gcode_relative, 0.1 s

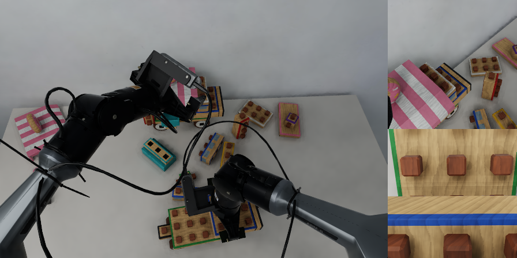R 213 -63 107, 0 1 -100, 99 14 0, 95. L 418 22 331, 65 -55 -52, -68 -73 -8, 99. Camera 14 15 800, 54 -3 -84, -5 -100 0

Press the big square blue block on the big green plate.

T1 G91 G1 X0.1 Y0.0 Z-1.6 A-0.1 B0.1 C0.1 S54.5
T2 G91 G1 X0.0 Y0.0 Z0.0 A0.0 B0.0 C0.0 S99.4
